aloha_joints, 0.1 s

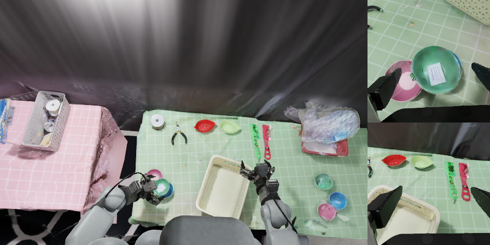R joints -93 69 31 112 19 -25 0, 413 -253 202, 78 9 -62, 11 -99 -1, 100. L joints 80 -49 -8 -94 -2 13 35, 297 158 76, 31 -53 -79, -87 -50 0, 100. Camera 73 36 1485, 37 2 -93, 5 -100 0
[1.395, -0.860, -0.144, -1.648, -0.027, 0.224, 0.605, 1.00, -1.626, 1.207, 0.544, 1.952, 0.336, -0.442, 0.003, 1.00]

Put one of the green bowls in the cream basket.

[1.363, -0.892, -0.118, -1.591, -0.008, 0.203, 0.603, 0.96, -1.637, 1.192, 0.594, 1.928, 0.371, -0.448, -0.011, 1.00]
